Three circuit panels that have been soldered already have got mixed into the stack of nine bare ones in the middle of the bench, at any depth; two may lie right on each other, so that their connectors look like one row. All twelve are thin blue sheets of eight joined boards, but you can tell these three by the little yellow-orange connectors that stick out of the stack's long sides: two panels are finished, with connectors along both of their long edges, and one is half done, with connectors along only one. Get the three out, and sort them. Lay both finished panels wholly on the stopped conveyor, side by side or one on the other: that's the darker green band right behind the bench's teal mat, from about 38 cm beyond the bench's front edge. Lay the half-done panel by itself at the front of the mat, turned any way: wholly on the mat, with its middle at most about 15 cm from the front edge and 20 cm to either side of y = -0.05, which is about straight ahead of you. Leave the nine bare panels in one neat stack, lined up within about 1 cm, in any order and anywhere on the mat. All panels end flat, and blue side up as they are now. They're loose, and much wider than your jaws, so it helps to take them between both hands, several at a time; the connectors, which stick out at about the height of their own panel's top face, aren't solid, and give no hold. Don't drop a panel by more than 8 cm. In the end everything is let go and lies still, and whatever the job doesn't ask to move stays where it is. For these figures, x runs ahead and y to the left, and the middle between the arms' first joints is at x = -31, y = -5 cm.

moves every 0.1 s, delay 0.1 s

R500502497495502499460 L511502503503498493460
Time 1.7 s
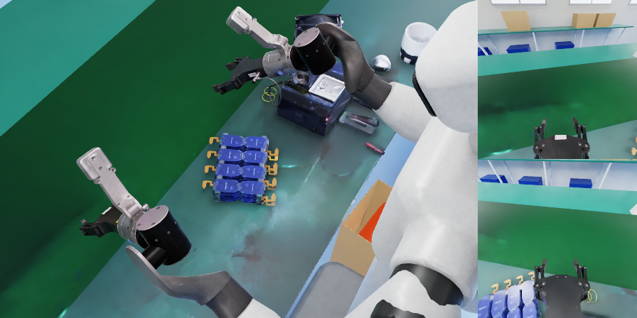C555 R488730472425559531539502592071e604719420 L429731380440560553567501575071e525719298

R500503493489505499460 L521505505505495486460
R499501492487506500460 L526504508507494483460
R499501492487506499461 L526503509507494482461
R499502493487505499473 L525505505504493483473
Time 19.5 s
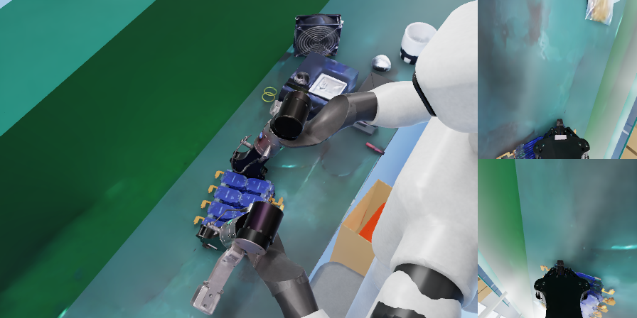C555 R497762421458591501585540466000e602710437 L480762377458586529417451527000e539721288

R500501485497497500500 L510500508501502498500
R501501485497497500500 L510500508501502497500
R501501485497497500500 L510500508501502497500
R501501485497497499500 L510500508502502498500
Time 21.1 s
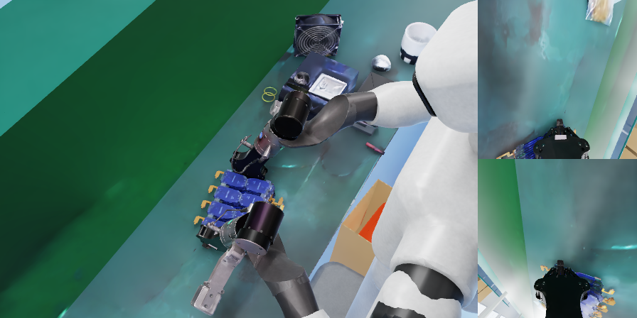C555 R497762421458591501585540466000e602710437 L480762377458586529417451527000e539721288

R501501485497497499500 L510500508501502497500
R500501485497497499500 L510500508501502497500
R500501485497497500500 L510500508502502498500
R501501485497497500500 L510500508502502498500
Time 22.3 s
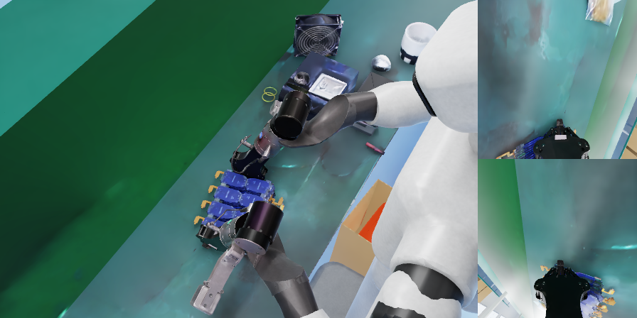C555 R497762421458591501585540466000e602710437 L480762377458586529417451527000e539721288

R500501485497497500500 L510500508501502498500
R500501485497497500500 L510500508501503498500
R501501485497497499500 L510500508502503498500
R501501485497497499500 L510500508502502497500
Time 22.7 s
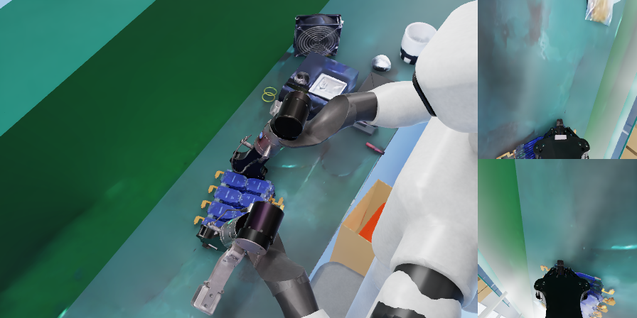C555 R497762421458591501585540466000e602710437 L480762377458586529418451527000e539721288

R500501485497497500500 L510500508501502497500
R500501485497497500500 L510500508501502497500
R501501485497497500500 L510500508502502498500
R501501485497497500500 L510500508502502498500
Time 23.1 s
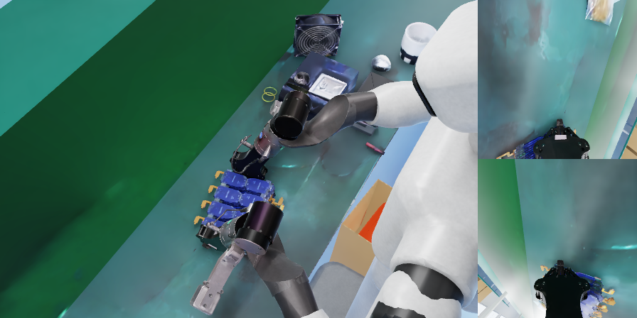C555 R497762421458591501585540466000e602710437 L480762377458586529417451527000e539721288

R501501485497497500500 L510500508501502498500
R500501485497497499500 L510500508501502498500
R500501485497497499500 L510500508502502498500
R500501485497497500500 L510500508502502497500
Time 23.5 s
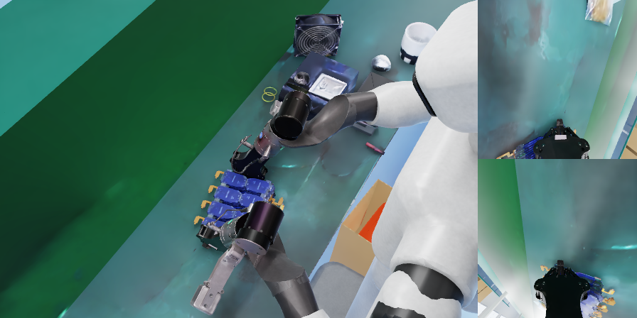C555 R497762421458591501585540466000e602710437 L480762377458586529417451527000e539721288

R501501485497497500500 L510500508501502497500
R501501485497497500500 L510500508501502497500
R501501485497497500500 L510500508502502498500
R501501485497497500500 L510500508502502498500
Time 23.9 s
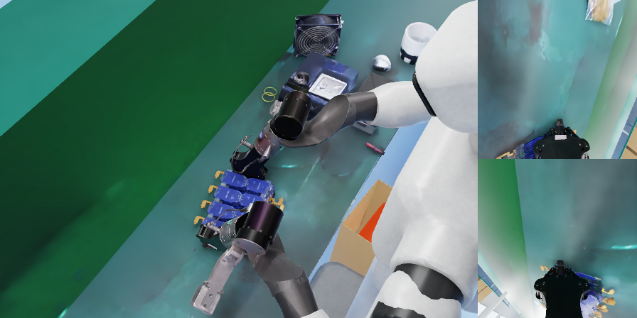C555 R497762421458591501585540466000e602710437 L480762377458586529417451527000e539721288

R501501485497497499500 L510500508501502498500
R501501485497497499500 L510500508501502498500
R500501485497497500500 L510500508502502498500
R500501485497497500500 L510500508502503497500
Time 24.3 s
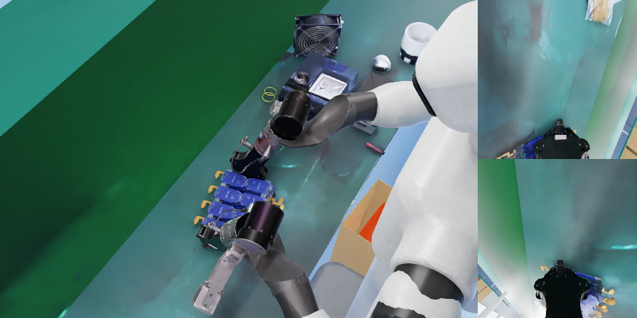C555 R497762421458591501585540466000e602710437 L480762377458586529417451527000e539721288

R501501485497497500500 L510500508501503497500
R501501485497497500500 L510500508501502498500
R501501485497497499500 L510500508502502498500
R500501485497497499500 L510500508502502498500
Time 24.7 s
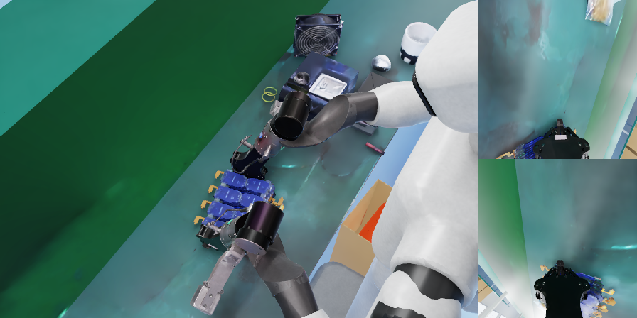C555 R497762421458591501585540466000e602710437 L480762377458586529417451527000e539721288

R500501485497497500500 L510500508501502497500
R500501485497497500500 L510500508501502497500
R501501485497497500500 L510500508502502498500
R501501485497497500500 L510500508502502498500
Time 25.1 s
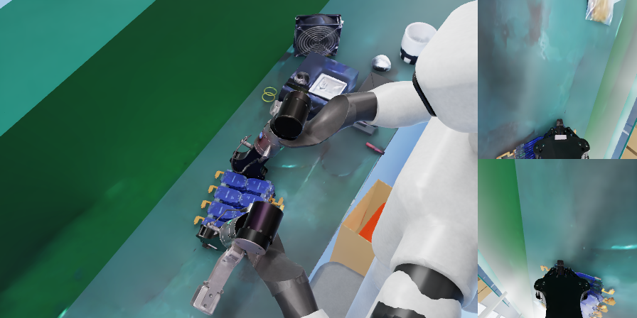C555 R497762421458591501585540466000e602710437 L480762377458586529417451527000e539721288

R501501485497497500500 L510500508501502498500
R501501485497497499500 L510500508501502498500
R501501485497497499500 L510500508502502498500
R500501485497497500500 L510500508502502497500
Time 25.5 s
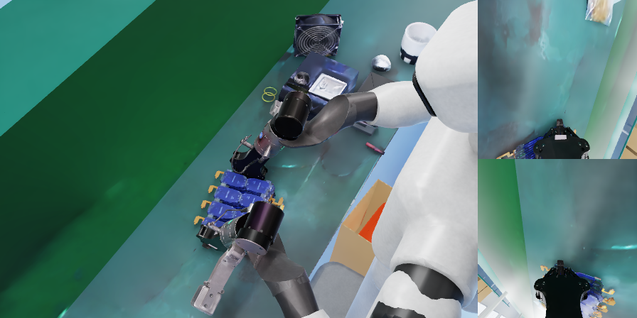C555 R497762421458591501585540466000e602710437 L480762377458586529417451527000e539721288

R500501485497497500500 L510500508501502497500
R501501485497497500500 L510500508501502497500
R501501485497497500500 L510500508502502498500
R501501485497497499500 L510500508502503498500
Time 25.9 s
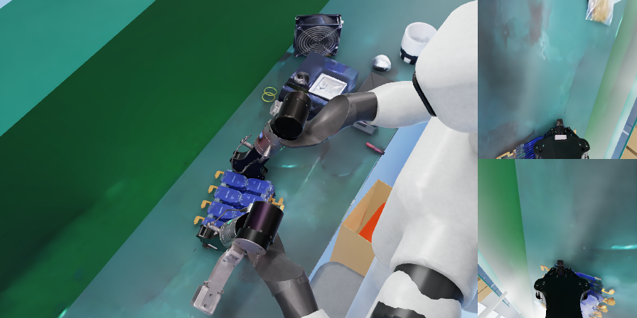C555 R497762421458591501585540466000e602710437 L480762377458586529417451527000e539721288

R500501485497497499500 L510500508501503498500
R500501485497497500500 L510500508501502498500
R500501485497497500500 L510500508501502498500
R501501485497497500500 L510500508502502497500
